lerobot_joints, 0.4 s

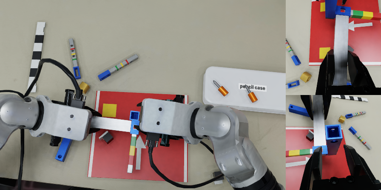R joints -45 -39 29 -15 9 32 62, 268 15 111, 9 81 -58, 96 9 27, 34. L joints -20 58 -16 -28 -14 27 -57, 245 99 86, 26 -68 -69, -96 -10 -26, 22. Camera 99 -29 689, 34 8 -94, 23 -97 0
{"right_j1.pos": -44.8, "right_j2.pos": -39.2, "right_j3.pos": 29.0, "right_j4.pos": -15.0, "right_j5.pos": 8.6, "right_j6.pos": 31.6, "right_j7.pos": 62.3, "right_grip.pos": 41, "left_j1.pos": -20.1, "left_j2.pos": 57.9, "left_j3.pos": -15.7, "left_j4.pos": -28.2, "left_j5.pos": -14.4, "left_j6.pos": 26.8, "left_j7.pos": -57.3, "left_grip.pos": 27}

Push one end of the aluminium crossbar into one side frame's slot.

{"right_j1.pos": -45.3, "right_j2.pos": -36.9, "right_j3.pos": 31.2, "right_j4.pos": -13.4, "right_j5.pos": 7.1, "right_j6.pos": 31.2, "right_j7.pos": 60.9, "right_grip.pos": 41, "left_j1.pos": -20.1, "left_j2.pos": 57.9, "left_j3.pos": -15.7, "left_j4.pos": -28.2, "left_j5.pos": -14.4, "left_j6.pos": 26.8, "left_j7.pos": -57.3, "left_grip.pos": 0}
